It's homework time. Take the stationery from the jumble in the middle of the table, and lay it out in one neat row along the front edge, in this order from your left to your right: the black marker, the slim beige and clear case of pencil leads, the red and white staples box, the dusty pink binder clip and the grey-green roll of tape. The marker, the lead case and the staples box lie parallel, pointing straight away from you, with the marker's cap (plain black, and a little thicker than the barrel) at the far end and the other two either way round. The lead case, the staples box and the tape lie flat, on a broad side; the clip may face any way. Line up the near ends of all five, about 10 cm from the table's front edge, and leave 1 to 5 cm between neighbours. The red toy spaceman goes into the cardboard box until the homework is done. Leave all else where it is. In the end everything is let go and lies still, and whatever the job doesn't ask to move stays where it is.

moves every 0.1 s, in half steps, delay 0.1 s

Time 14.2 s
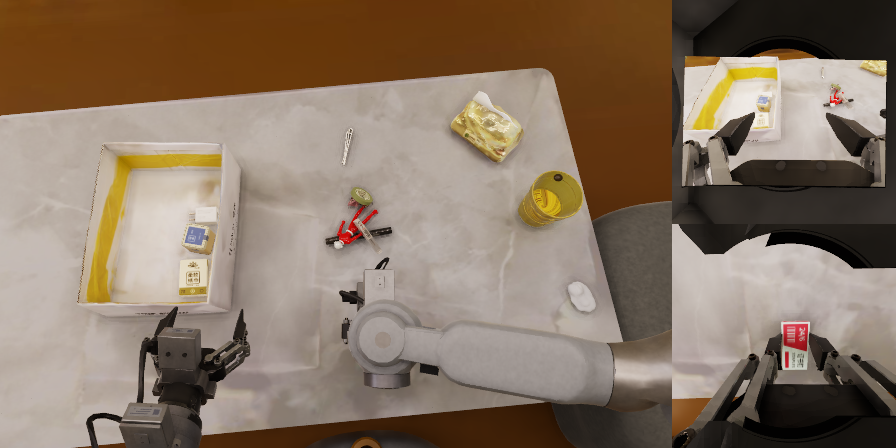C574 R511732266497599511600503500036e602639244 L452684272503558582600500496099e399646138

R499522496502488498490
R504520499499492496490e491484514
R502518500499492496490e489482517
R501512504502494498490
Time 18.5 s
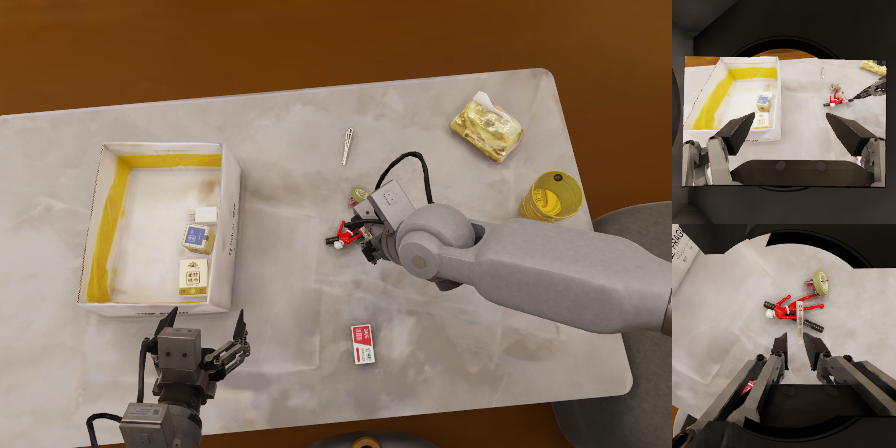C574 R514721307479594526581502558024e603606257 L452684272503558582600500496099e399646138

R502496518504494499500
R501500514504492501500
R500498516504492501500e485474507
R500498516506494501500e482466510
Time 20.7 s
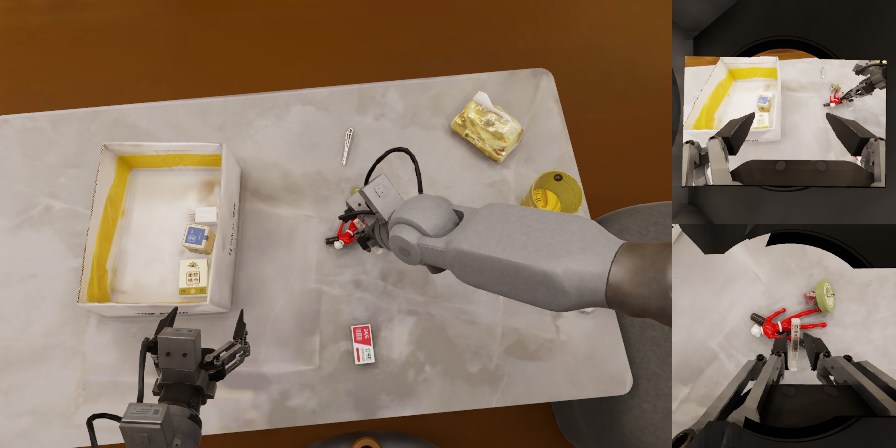C574 R511732316477593528577500564019e589604262 L452684272503558582600500496099e399646138

R502504500500500500486
R502502498500500500490
R501504496500500500490
R502504498500500500490
R502488498
R502474498
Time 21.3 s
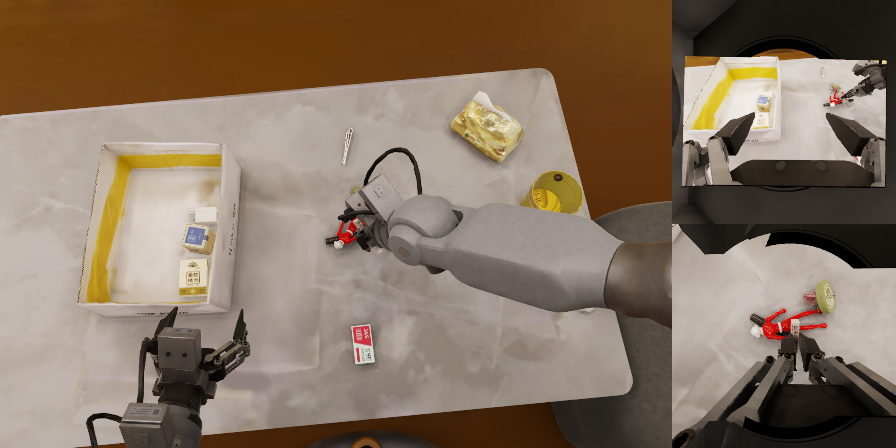C574 R511732316477593528577500564010e589603262 L452684272503558582600500496099e399646138

R500458500e505460503
R500450500e507454503
R500470502
R502492498
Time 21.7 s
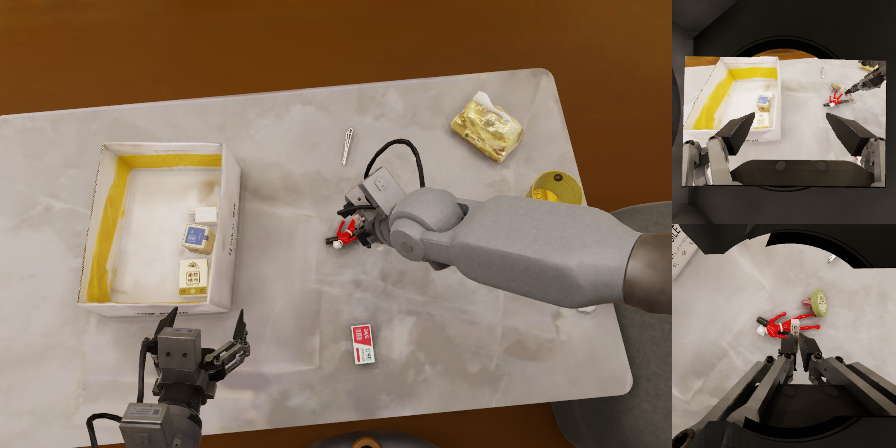C574 R511725316477593528577500564010e590597262 L452684272503558582600500496099e399646138

R505502497
R503502497
R504502499
R504502499
R504502499
R504502499
R504502499
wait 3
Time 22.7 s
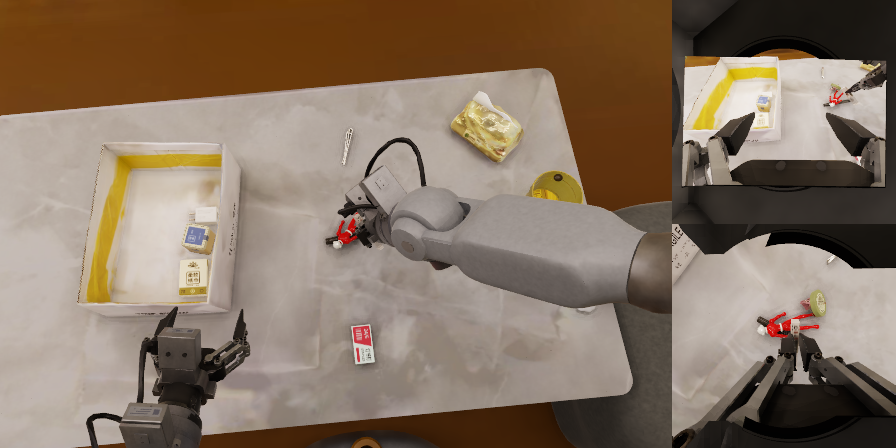C574 R511724316477593528577500564010e591597262 L452684272503558582600500496099e399646138

hold
R497496484493506508490
R491490469487510517490
R484490454486512520490
R480492445486512520490
R476498438486510520490
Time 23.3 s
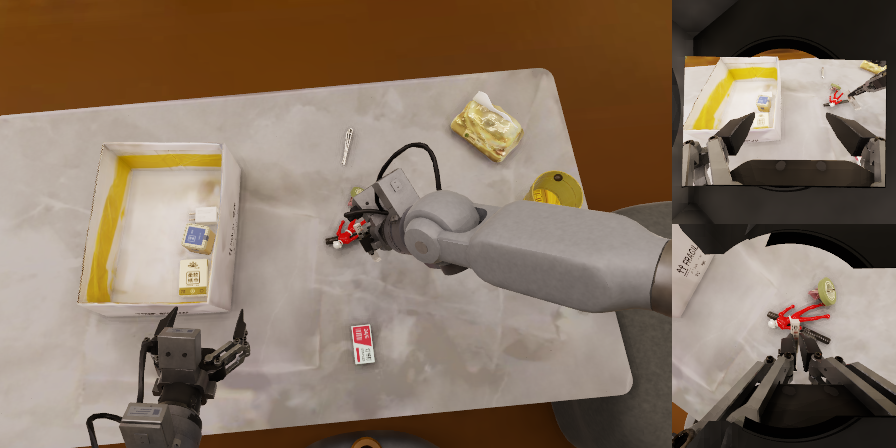C574 R510723309469593522581513557010e597597260 L452684272503558582600500496099e399646138

R479500441486510520490
R478502439483510518490
R479502441483510518490
R479502441483510518490
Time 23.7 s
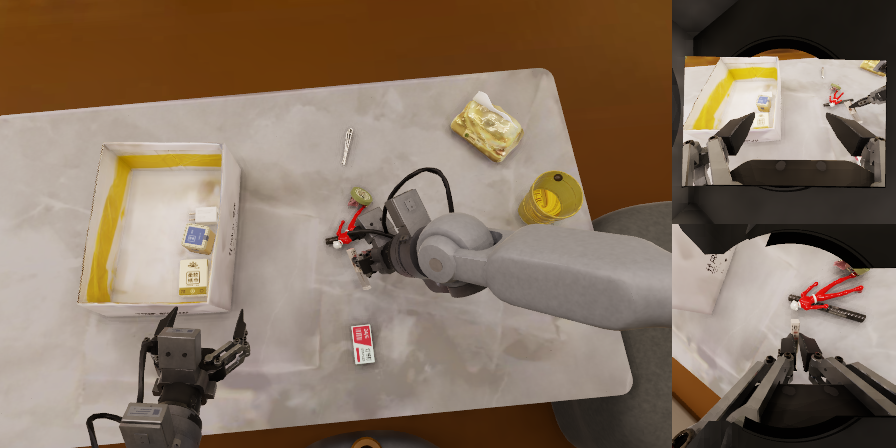C574 R507724297459590515582530548010e603600257 L452684272503558582600500496099e399646138

R481504441483510518490
R479504443483510518490
R479504443481510516490
R479506443481510516490
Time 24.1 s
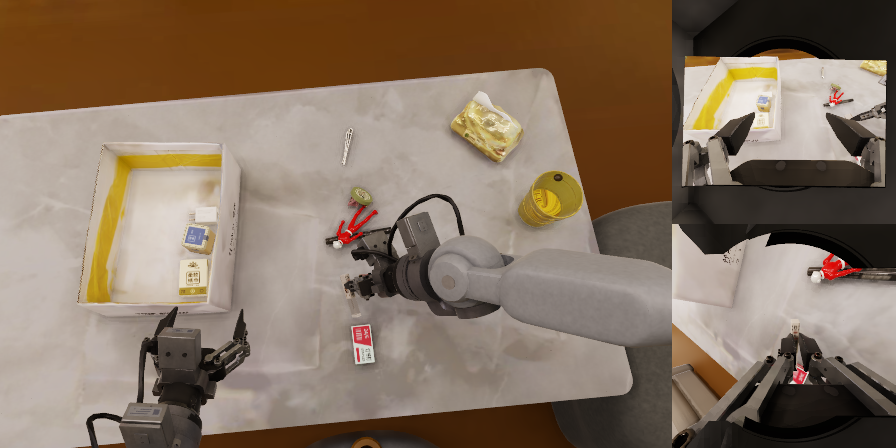C574 R503725285449586507581545537010e609605254 L452684272503558582600500496099e399646138

R482506445483510516490
R483510442483510516490
R481510443481510516490e523542476
R483518451483508514490e518544478
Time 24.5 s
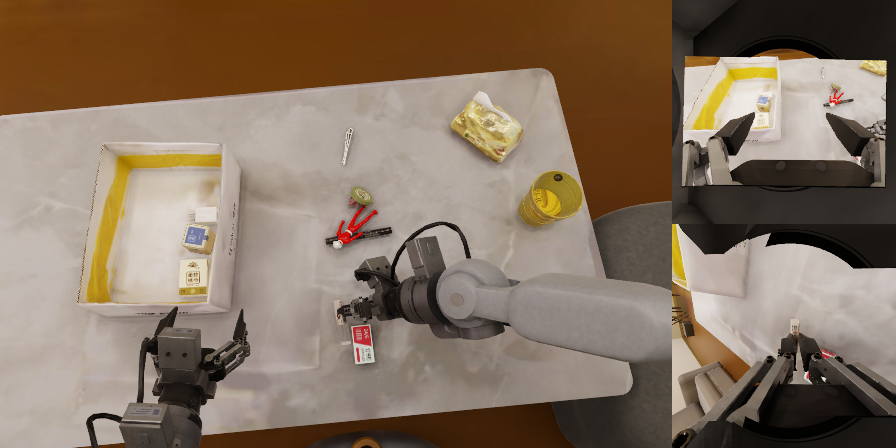C574 R500727273440580500577559524010e612610251 L452684272503558582600500496099e399646138

R486520462485508514490
R490518474488506509490
R497520488489506506490
R495518497492504508490
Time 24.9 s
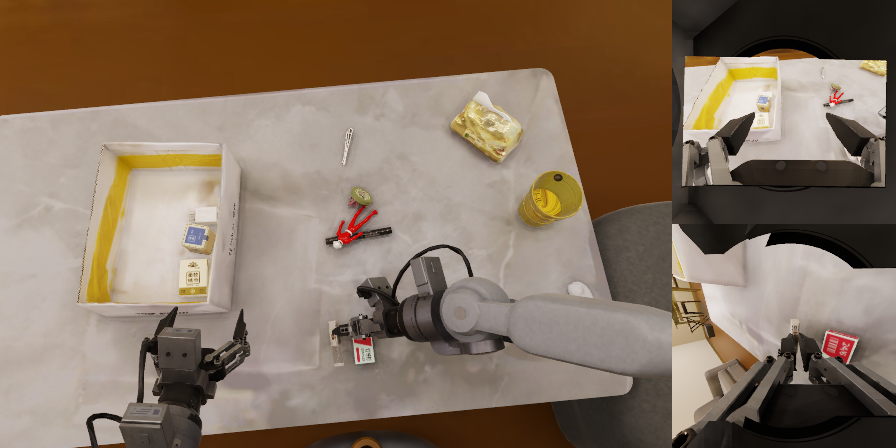C574 R498731265433574495573567513010e614617248 L452684272503558582600500496099e399646138

R496518501493504506490
R496514501493502506490
R494510501495502505490
R497514505
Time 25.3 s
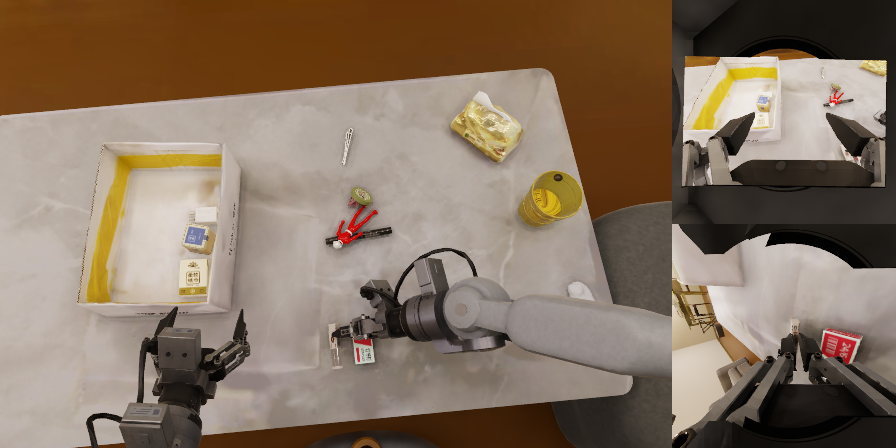C574 R498734264430571492571570508010e614620247 L452684272503558582600500496099e399646138

R494512501
R494510501
R497506503500500500514
R497500503502500500508
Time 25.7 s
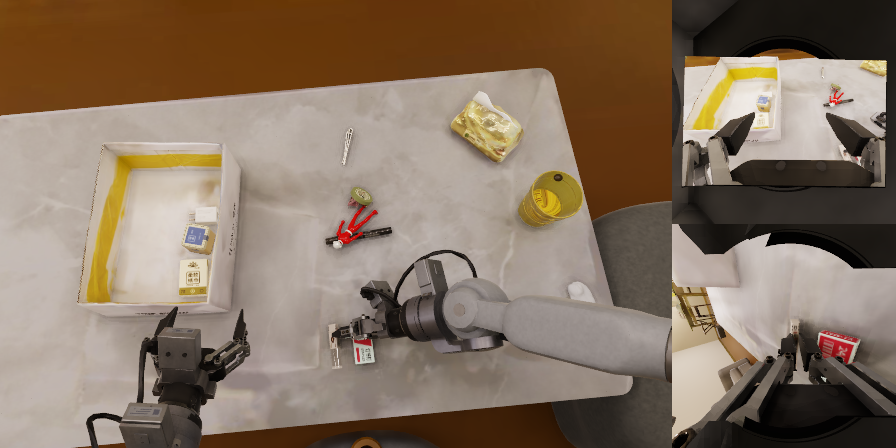C574 R498737265430571492570571507010e613622247 L452684272503558582600500496099e399646138

R497498503502500500505
R496498501
R497498503
R497498503
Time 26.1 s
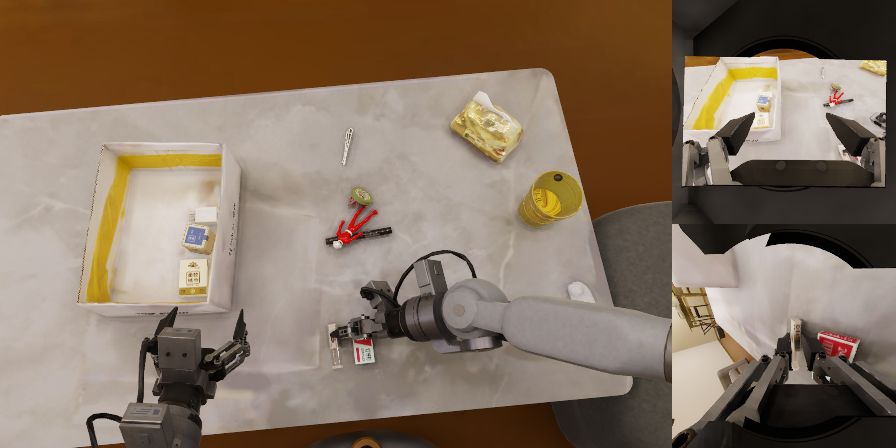C574 R498737265430571492571570507017e613622247 L452684272503558582600500496099e399646138

R497498503
R496498501
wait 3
R511488504
R521476503
R535468509499502496540
R539464510496506493540
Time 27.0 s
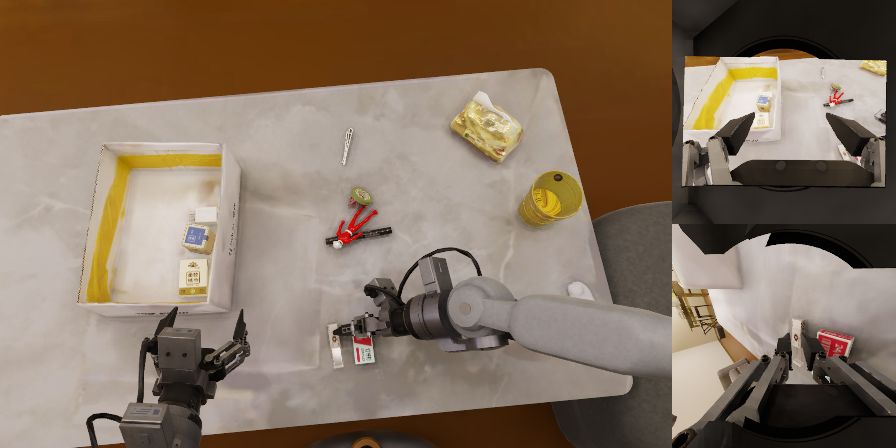C574 R500734266430571493571570507023e615619247 L452684272503558582600500496099e399646138

R536464525496508493533
R530468534498508492514
R523476548498508490505
R518480553498508490500
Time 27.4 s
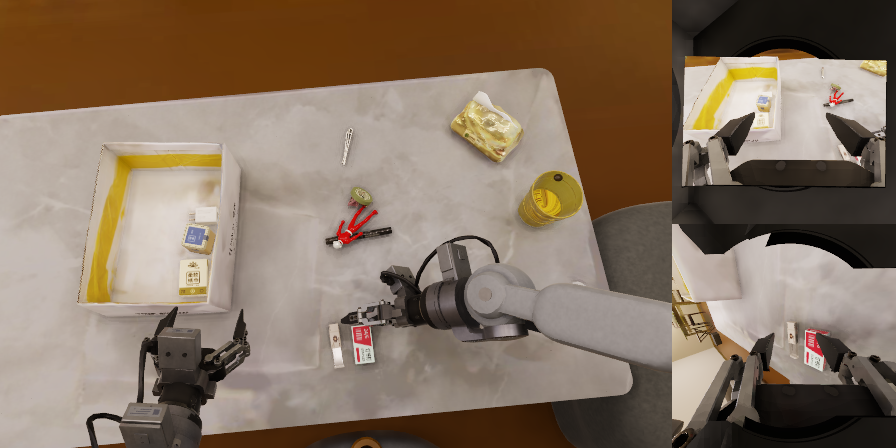C574 R507728271435576495576565502060e619613246 L452684272503558582600500496099e399646138

R513486561500508492500
R509490559498508492500
R509494559498508492500
R508494564500510492500e487508507
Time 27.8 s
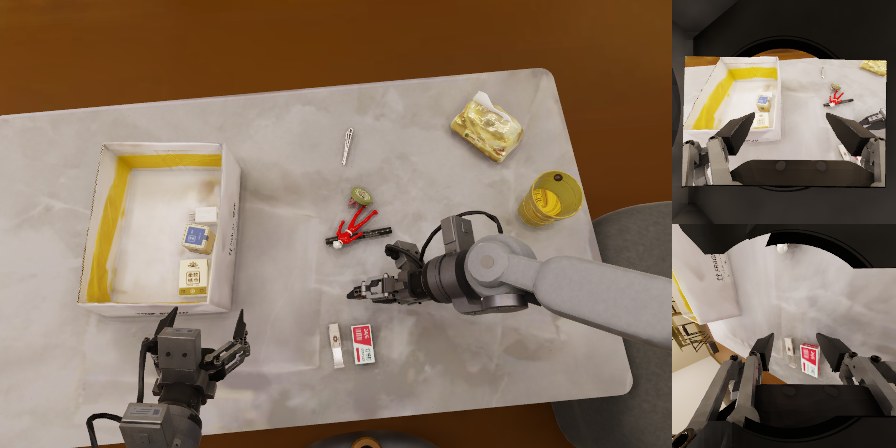C574 R510725282440580497580560496061e617611248 L452684272503558582600500496099e399646138

R509496561500510490500e489512505
R505494558498510492500
R505494560498508492500
R508496562500508492500
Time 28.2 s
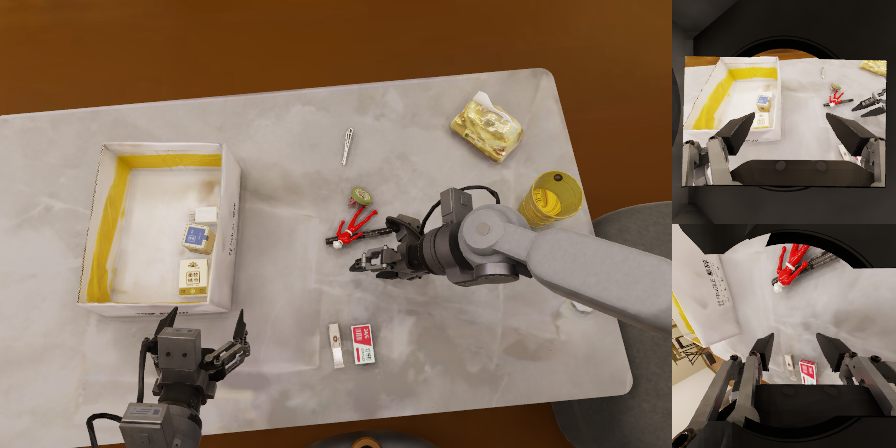C574 R511725294445584500583554490061e614612250 L452684272503558582600500496099e399646138

R508494564500510492500e483516506
R509494561500510492500e482524504
R505494560501512494500
R505496560498510492500
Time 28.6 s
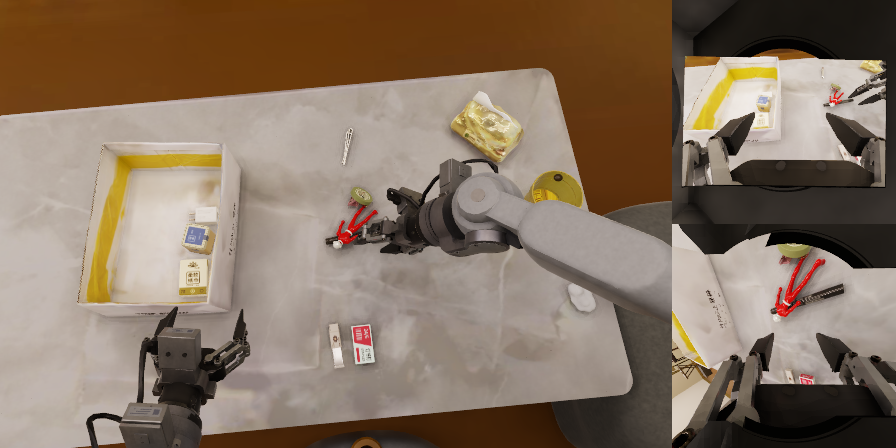C574 R513724306451587504586549485061e609614252 L452684272503558582600500496099e399646138

R507496560498510492500
R508492566500510492500e474526504
R510494563502510491500e475536499
R504496554501512496500
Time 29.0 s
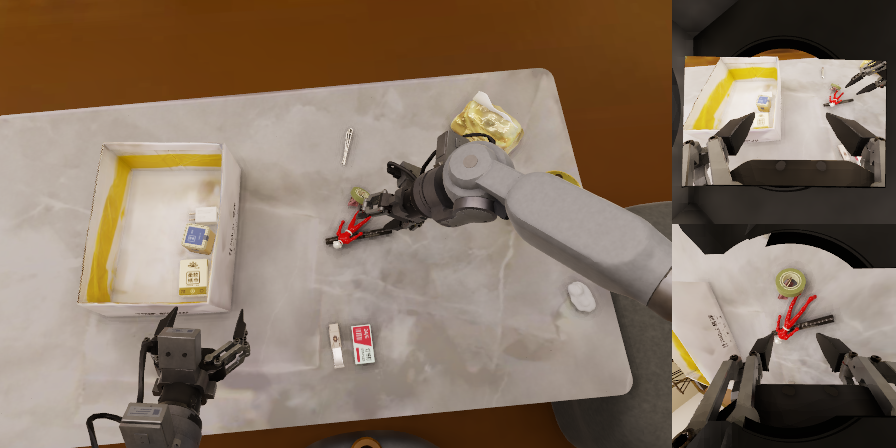C574 R515723318458590506588543479061e603616254 L452684272503558582600500496099e399646138

R503498534500508498500
R506500527499506496500
R506500527499504496500e481524498
R502496528500504498500e483528496
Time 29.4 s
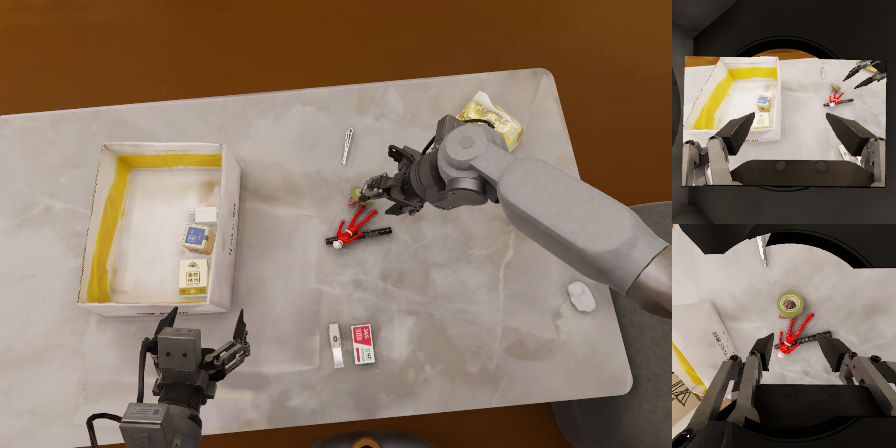C574 R515722325461592509588540475061e599618255 L452684272503558582600500496099e399646138

R501500522500506500500
R501500516
R503500512499504496500
R503500514499506496500e487518497
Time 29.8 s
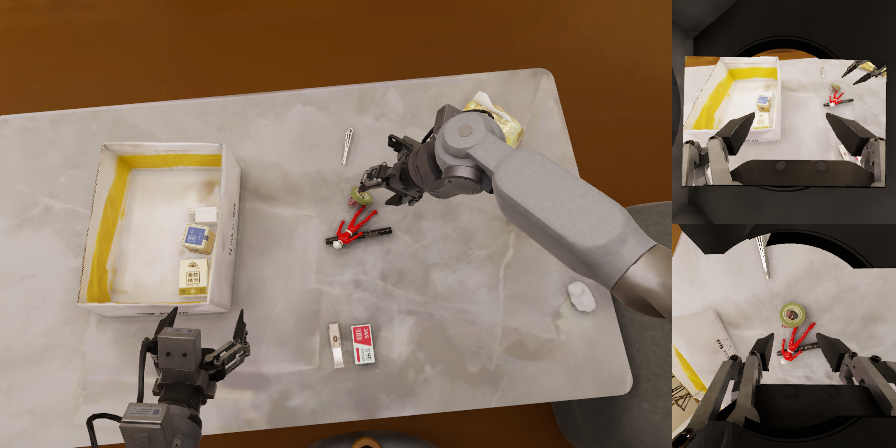C574 R516722329463592510588538473061e596622255 L452684272503558582600500496099e399646138

R500496516502506498500e487522495
R501500514500506498500
R500502508
hold
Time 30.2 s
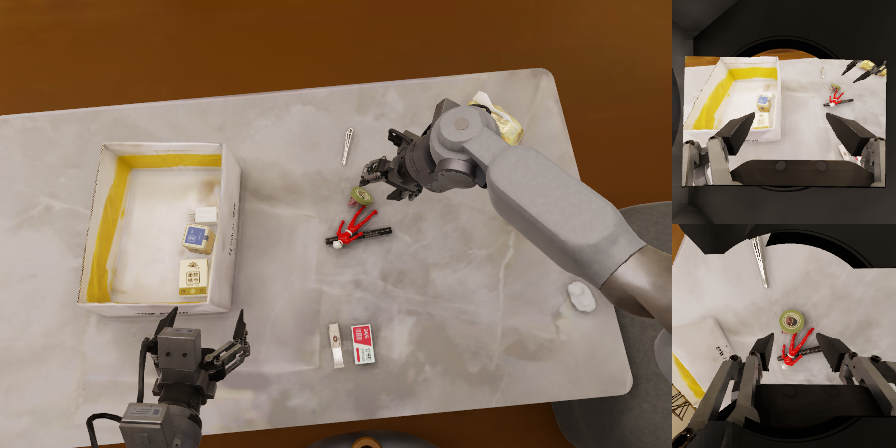C574 R516722332466593511588536470061e594624255 L452684272503558582600500496099e399646138

hold
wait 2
R496512501
R491524504
R488534503
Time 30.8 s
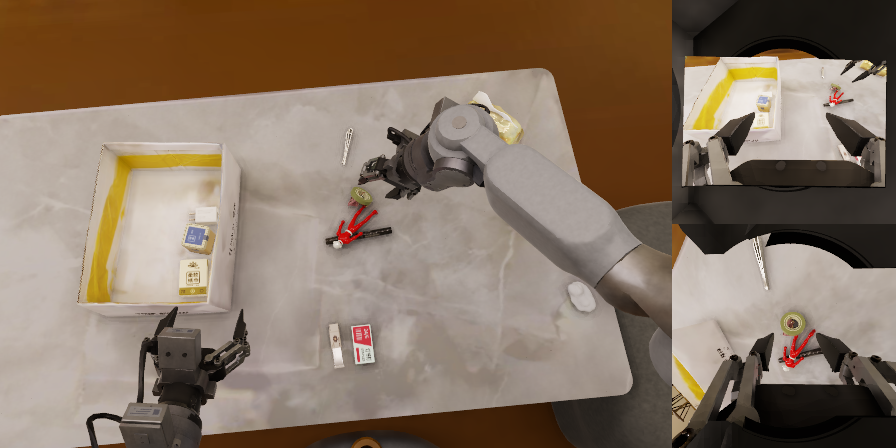C574 R515723333466593512588536469061e592625255 L452684272503558582600500496099e399646138

R492536500
R494536501e472526494
R494536501e470526494
R488534501
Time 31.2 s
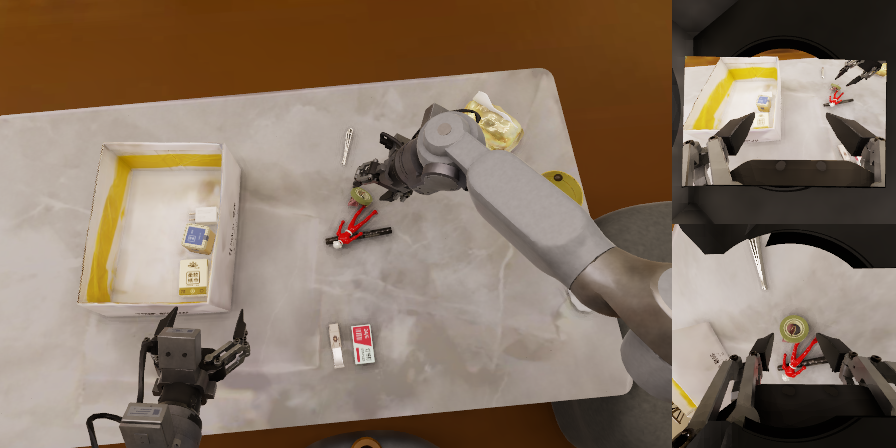C574 R513729334466593512588536470061e586628255 L452684272503558582600500496099e399646138

R490534502
R496528501
R502522498
R504510499500498498473
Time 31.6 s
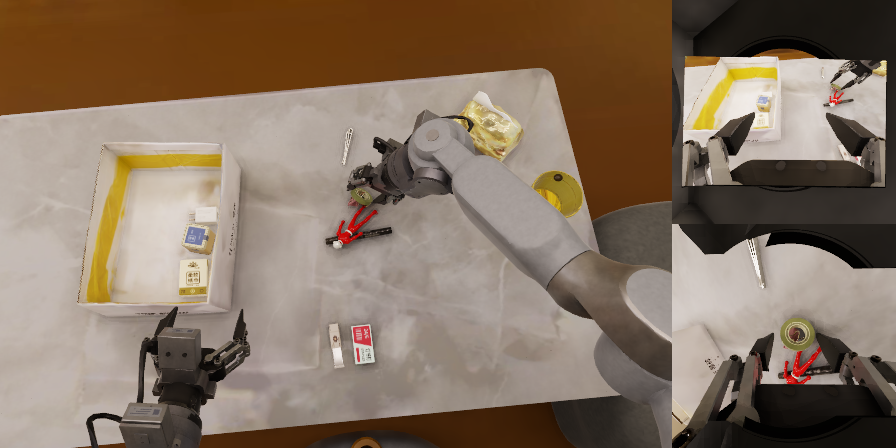C574 R511735335465593512588536469061e581631255 L452684272503558582600500496099e399646138

R502506498500498500473
R502504498500500500482
R502502498500500498489
R502502498500500500489
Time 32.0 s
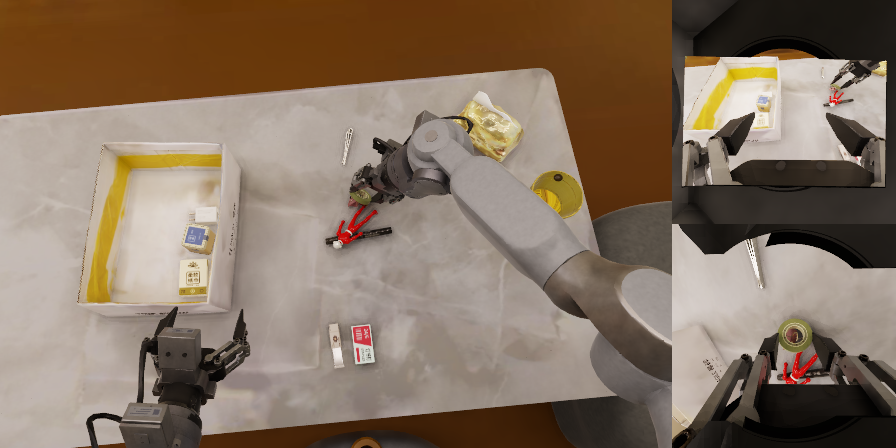C574 R511735335466593511588536470046e580631255 L452684272503558582600500496099e399646138

R502502498500500500489
R508492500
R517480502
R518470506
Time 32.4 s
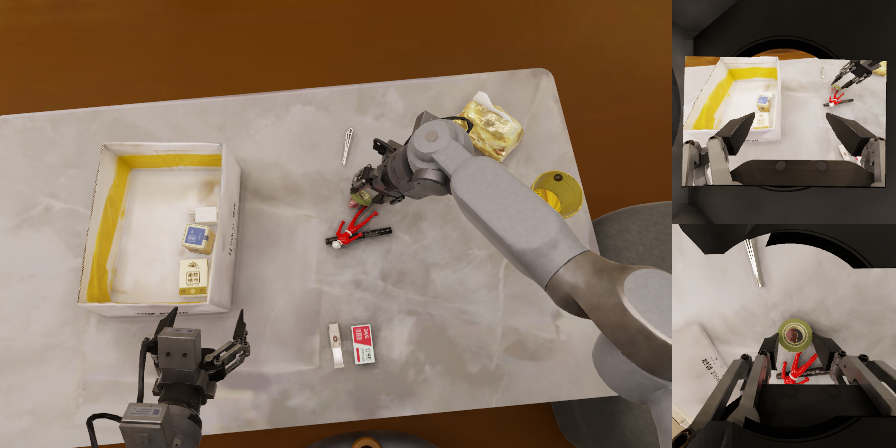C574 R511734334466593511588536470046e582630255 L452684272503558582600500496099e399646138

R516468507
R513470505
R515470505
R509482502
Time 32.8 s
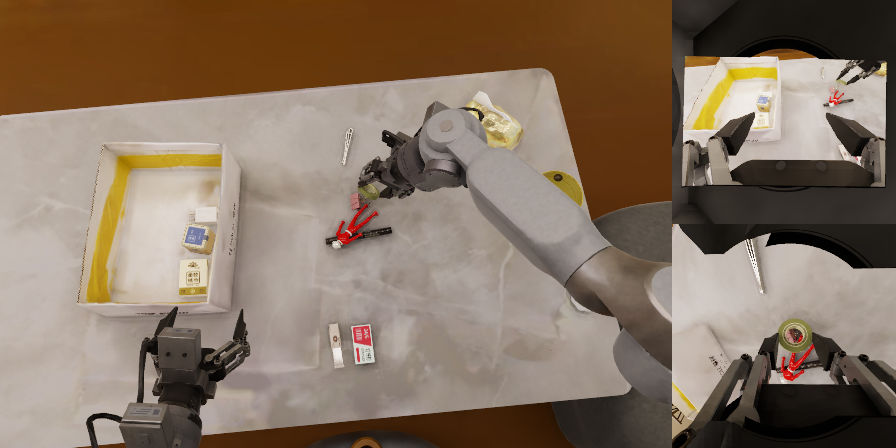C574 R515729335466593511588536469046e586628255 L452684272503558582600500496099e399646138

R504492501
hold
hold
hold
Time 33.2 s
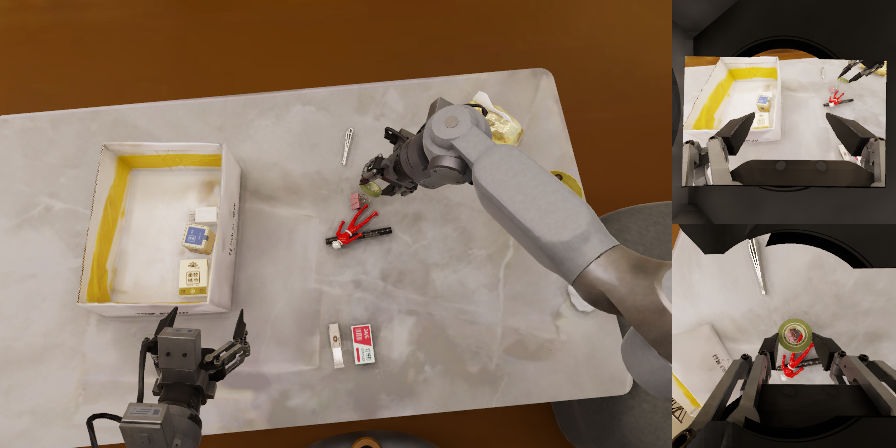C574 R515727336466593511588536470046e589627255 L452684272503558582600500496099e399646138

R507498486506494499490
R512494471512488499490
R514496452514486499490
R513496440514486497490
R510496434514484497490
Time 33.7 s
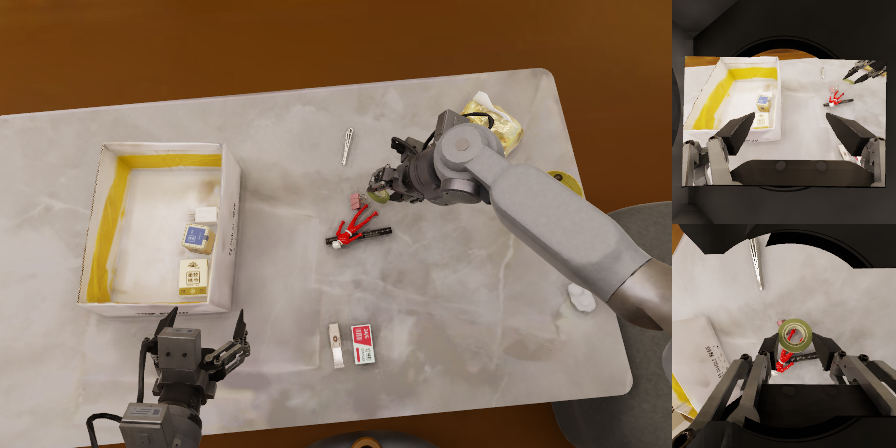C574 R519725331467593518590537478046e599627252 L452684272503558582600500496099e399646138

R510498434514484497490
R512500436514486497490
R512502436514486497490
R512502436514486497490
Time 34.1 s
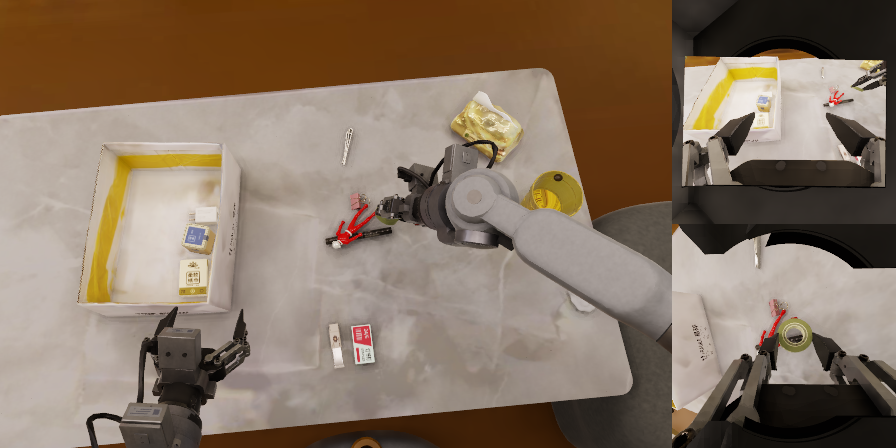C574 R523724320467591525593536491046e613626245 L452684272503558582600500496099e399646138

R514504435514486497490
R514504435514486497490
R514506435513486495490
R514506435513486495490
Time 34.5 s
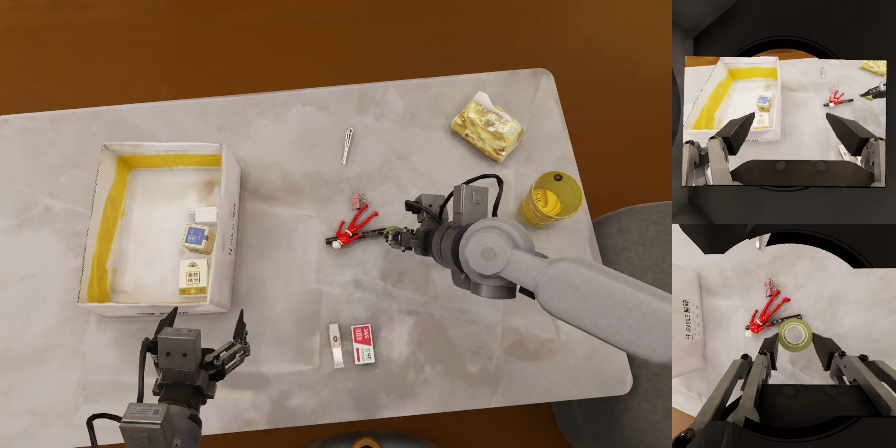C574 R527725309468589532594533504046e623625239 L452684272503558582600500496099e399646138

R514506435513488495490
R516506435513488495490
R514506433513486495490
R516506435513488495490
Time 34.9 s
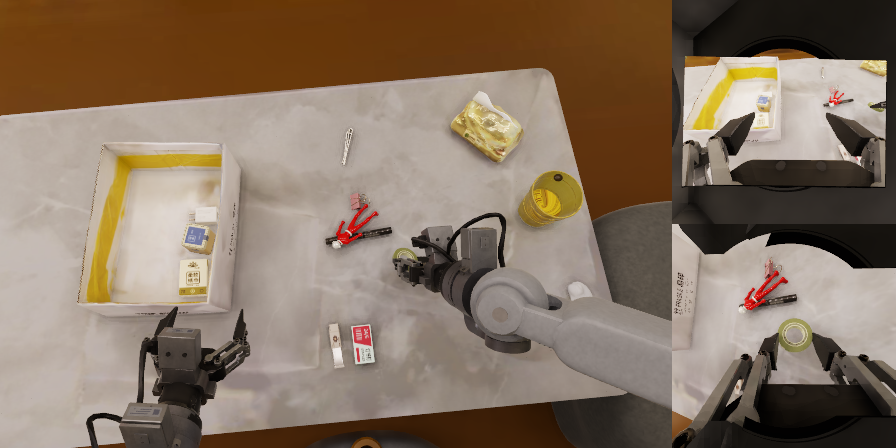C574 R531725297469586539595528515046e630623232 L452684272503558582600500496099e399646138

R516506435513488493490
R516506435513488493490
R516506435511488494490e528506459
R518506435511488494490e526506459
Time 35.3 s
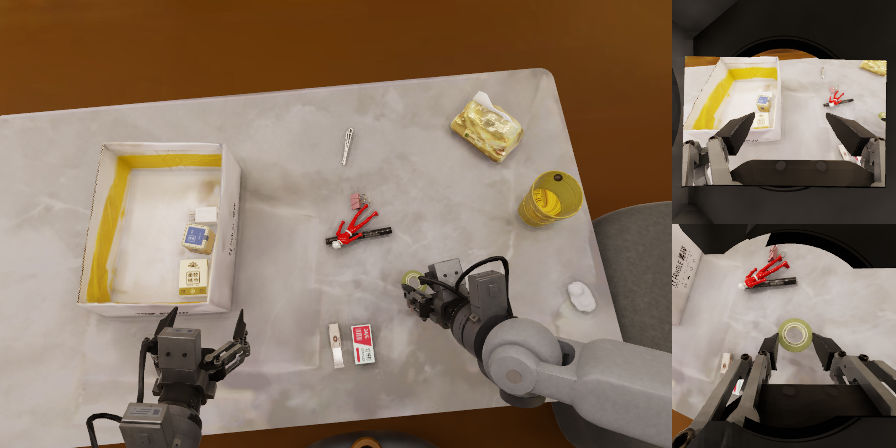C574 R535726286469583546594520526046e635622226 L452684272503558582600500496099e399646138

R517504437513490493490
R517506439513490493490
R518512433511488494490
R521514436512490491490
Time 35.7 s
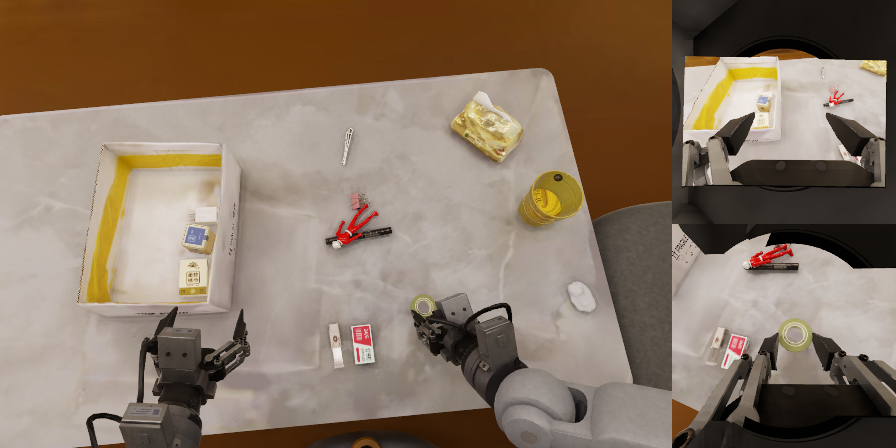C574 R539726275470579553593512535046e640623219 L452684272503558582600500496099e399646138

R519518436512490491490
R514528444511490494490
R515534456507492494490e503518479
R512530469505494493490
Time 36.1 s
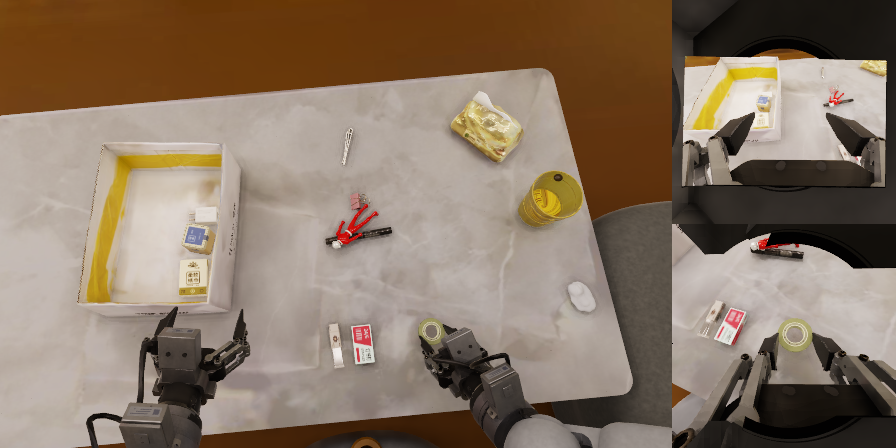C574 R542730265470575558590503542046e641624216 L452684272503558582600500496099e399646138

R507526486
R501524494
R501522494
R499520494
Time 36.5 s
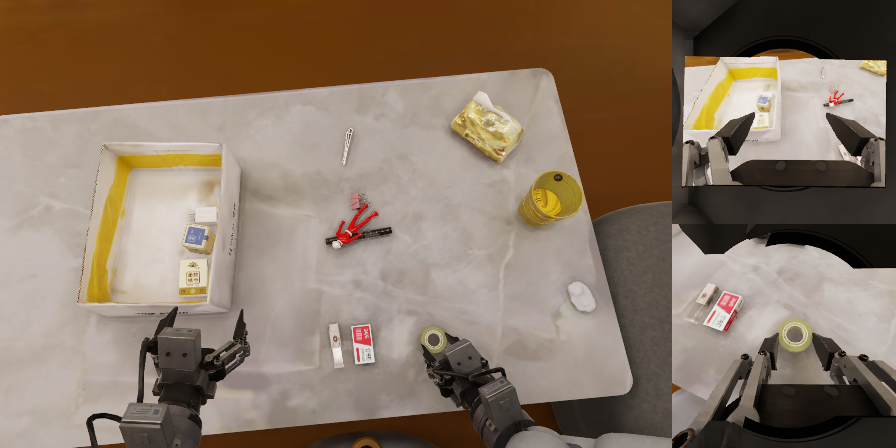C574 R544734262471575559590500544046e641627214 L452684272503558582600500496099e399646138

R499518494
R499516496
R499516496
R497514497
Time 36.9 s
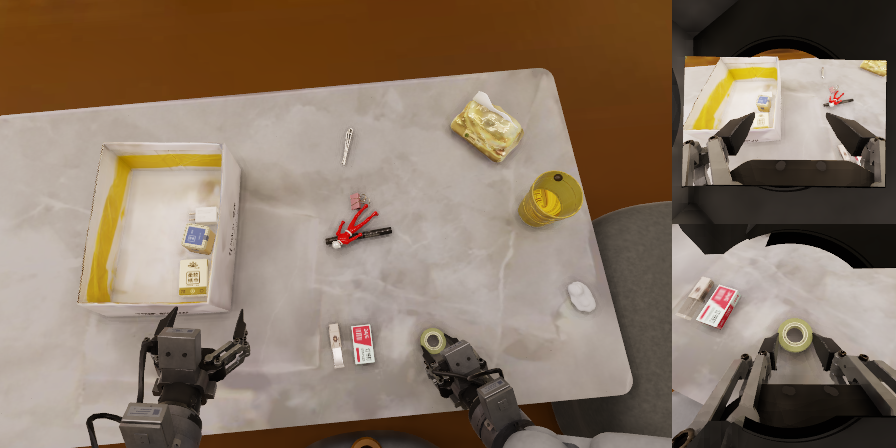C574 R544737262471575559590500544046e640628214 L452684272503558582600500496099e399646138

R497510497500498500515
R497506497500498502515
R497504497500500502512
R499504496
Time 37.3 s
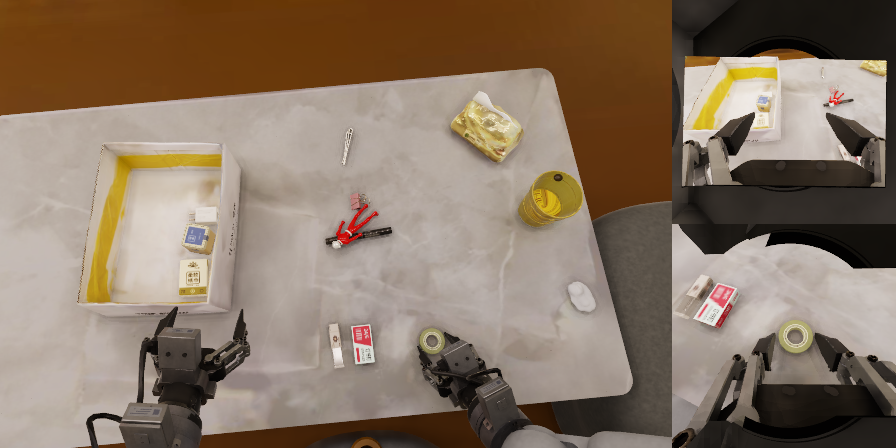C574 R544739262470575559590500544059e640629215 L452684272503558582600500496099e399646138

R499502496
R499502496
R499502496
R499502496
R499502496
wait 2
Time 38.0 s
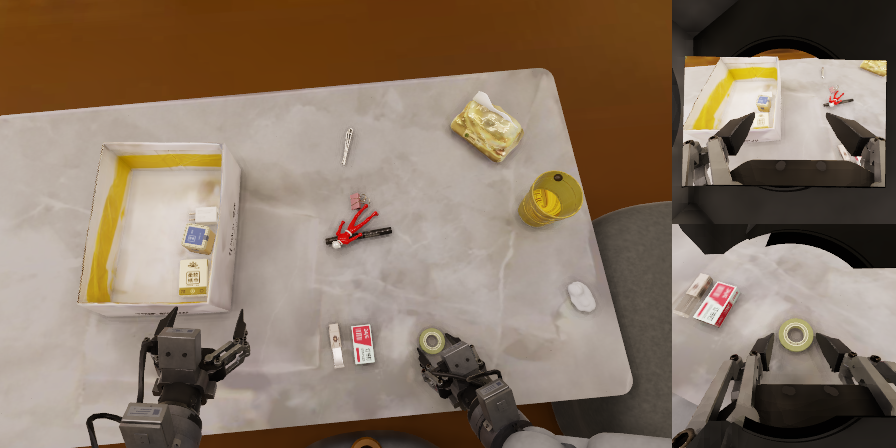C574 R544739262471575559590501544060e640629214 L452684272503558582600500496099e399646138

hold
hold
R498484500 L510508508491502498460
R500468500 L522516518483502496460
R503450505 L529518530483502496460e500530576
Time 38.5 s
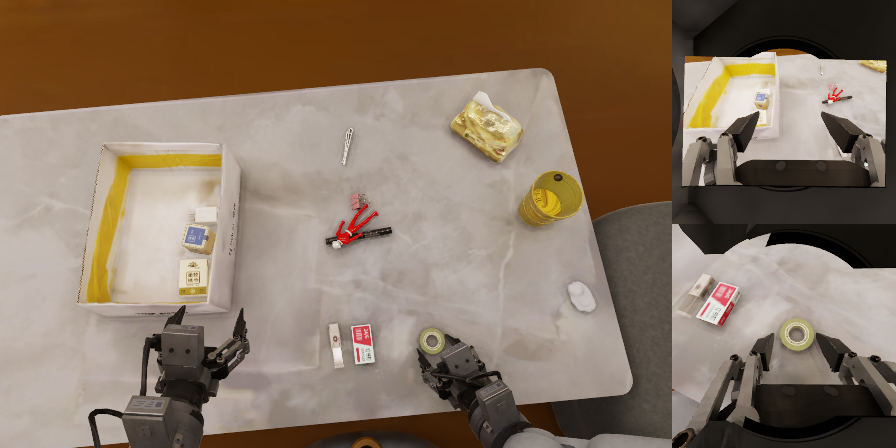C574 R544737261470575559590501544060e640628214 L453685273505562578600498496078e399648142

R506440511 L534524533485504495466e480506595
R513440520 L530528534484506500478
R518444525 L534530533482506500489
R525448531502500502500 L534526535484506500500e480480605
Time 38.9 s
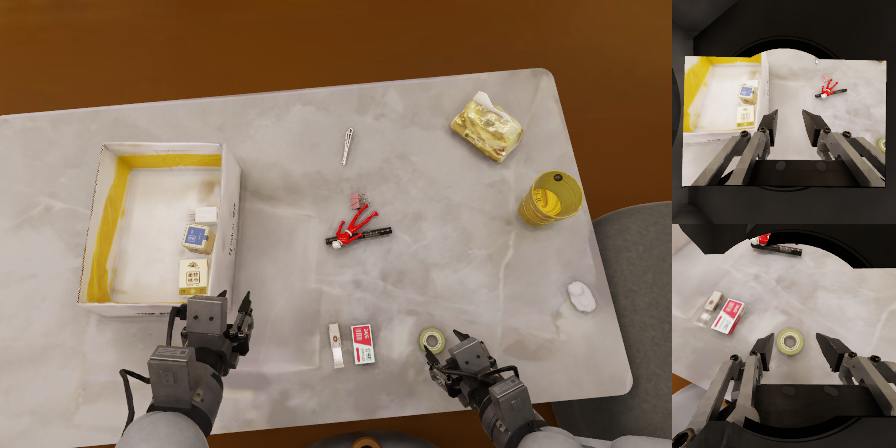C574 R546727263471575559590501544060e644621212 L461691279509572569600494493037e398651159

R526448533e526460470 L532526534484506500500e483474600
R530454534 L528528535484506501500
R528454535501500504500 L531528536484508501500
R531456536 L532530534484508500500e496464593
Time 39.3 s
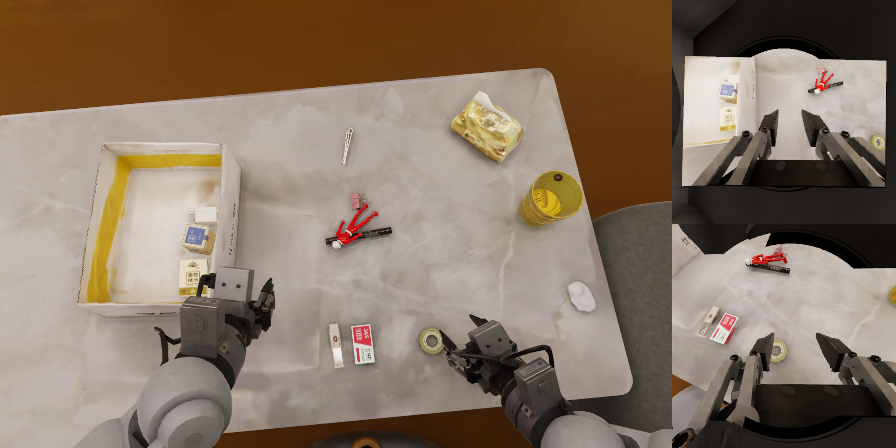C574 R552718269469574559590501544060e649613207 L469696285514580559599492488035e396648179

R535456539 L527528537484508501500e498458593
R531456538 L531528536486510503500
R531456540504500501500 L532528536486512503500
R531458536 L532530534486514503500e508446584
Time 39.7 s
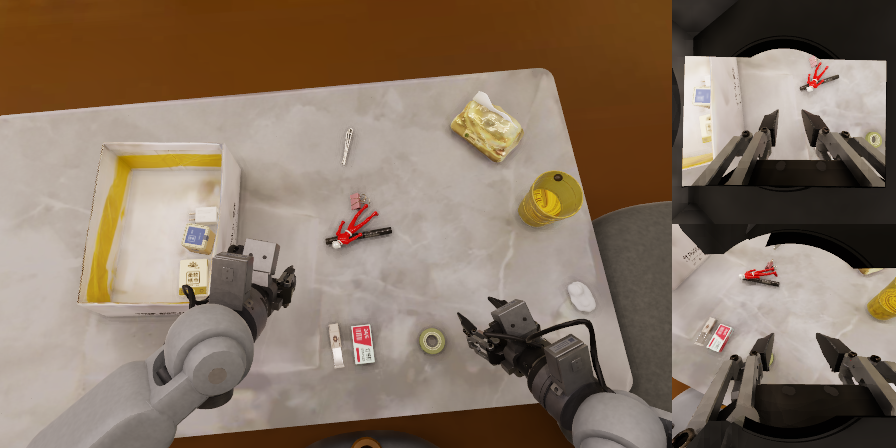C574 R558710276468574560589502545060e652606202 L477702291518586548598490482035e397641197

R532462534 L527528539489512505500e512442583
R525468529 L527528537491514504500
R522474524 L528528535493516504500
R513486513 L526530535493514506500
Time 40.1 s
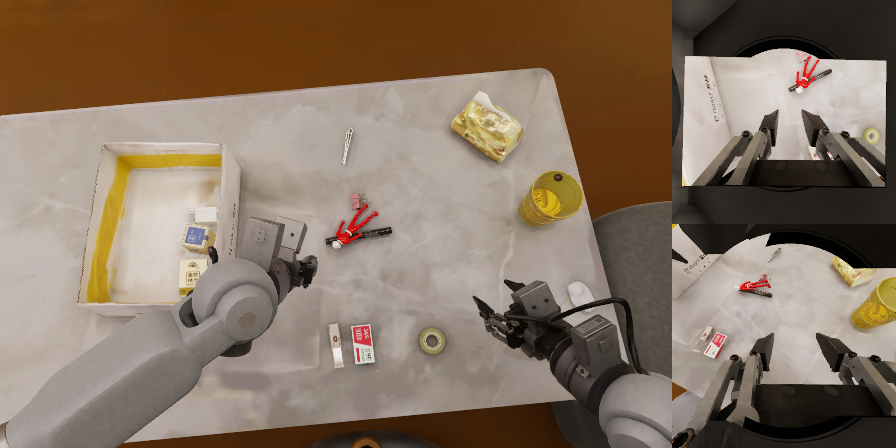C574 R563703282468573560589502545060e654601198 L485708298522590539595489472035e400631213

R506494507 L528530535493516506500e534446572
L528528535495516505500e537448568
L523528540497516507500
L529530537499518506500
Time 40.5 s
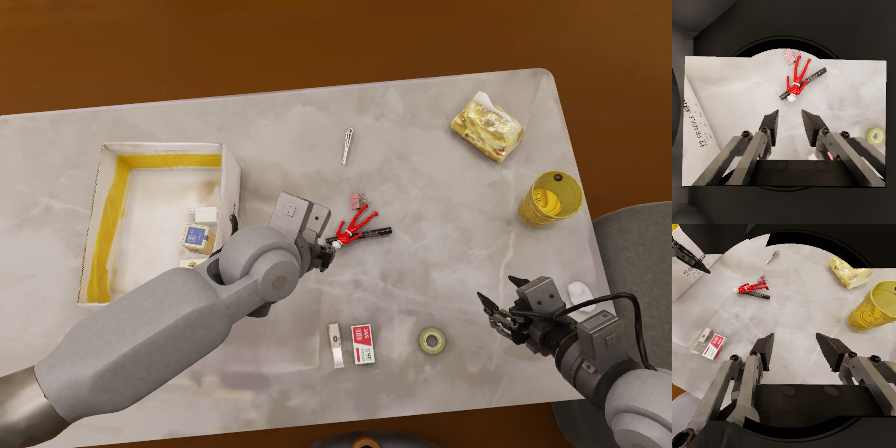C574 R564702283468573561589502545060e654601197 L493714304524592532591490460035e408622227

L526528535499516506500
L526528535501516506500e551470546
L524526536501516506500
L511518524501510506500
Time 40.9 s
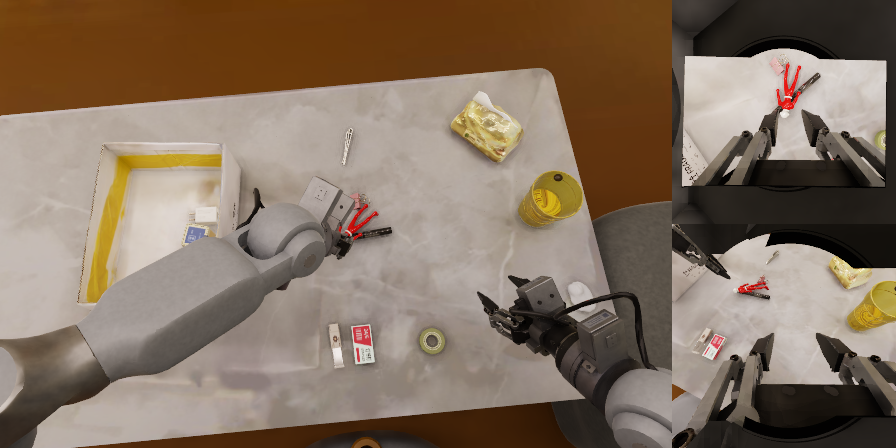C574 R564702283468573560589502545060e654601197 L501720310525593528585493448035e418617236

L507514521501506504500
L512514518501508504500e535464527
L514512515503508503500e537456531
L504506518503508503500
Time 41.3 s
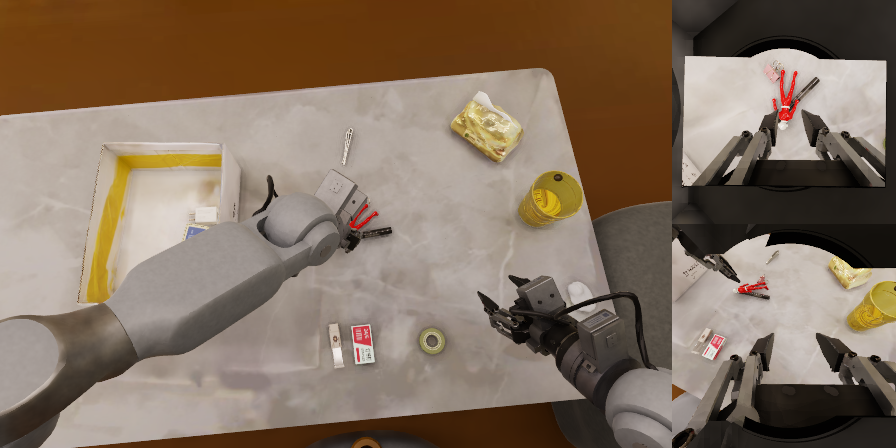C574 R564702283468573561589502545060e654601197 L505723313525593527582495442035e425614242

L501508512
L505506511503506503500e526472517
L508506508503510503500e531464520
L505504511503510503500
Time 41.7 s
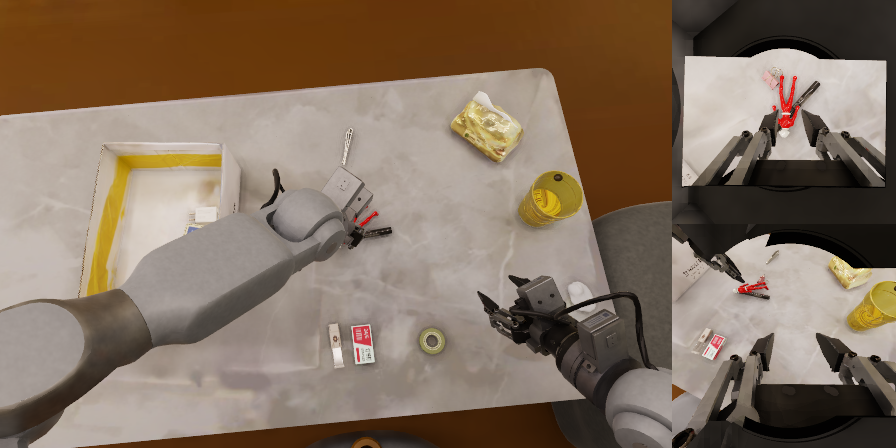C574 R564702283468573561589502545060e655601197 L507724315525593527579497438035e430609245

L501506514503508503500
L502506508
Le511488506
Le507488505
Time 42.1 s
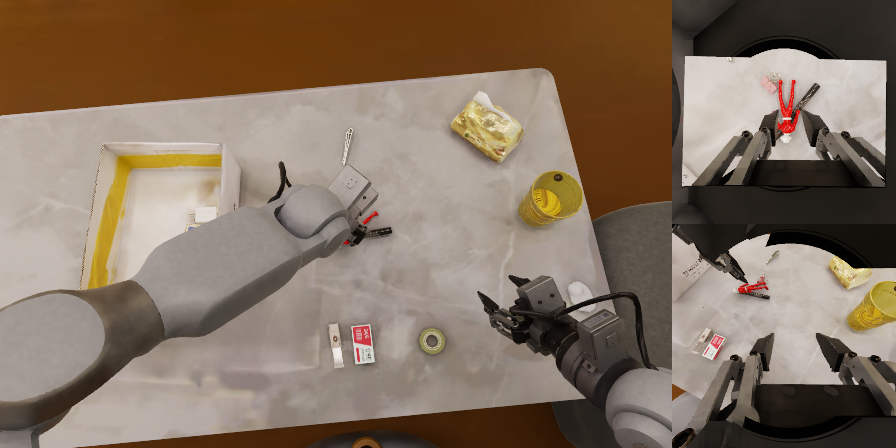C574 R564702283468573561589502545060e655601197 L508725317525593527576499435035e433607247

hold
hold
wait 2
L503514503
L506528509
